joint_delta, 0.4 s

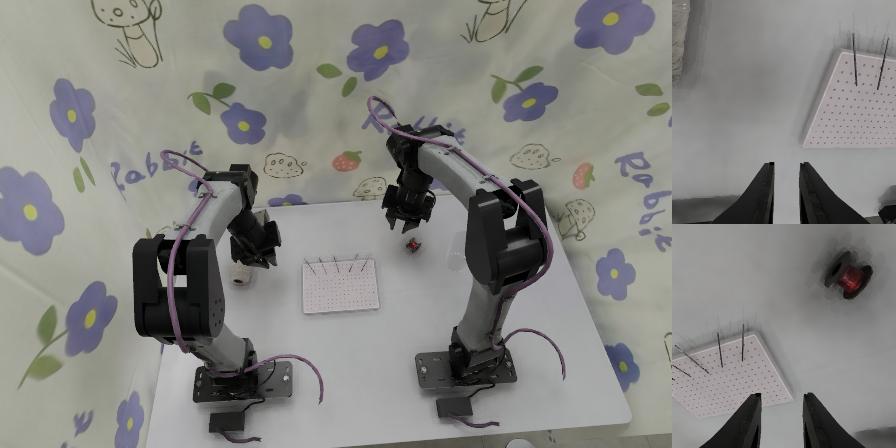R joints 15 104 82 -73 -9 36, 296 -122 133, -12 13 -98, -37 -93 -7, 21. L joints -4 91 62 -68 14 -15, 233 171 117, -14 -24 -96, 22 -96 20, 13. Camera -149 37 898, 52 -2 -86, -6 -100 -1

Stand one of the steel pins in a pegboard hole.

R533633547502415579492 L487546477507526482499
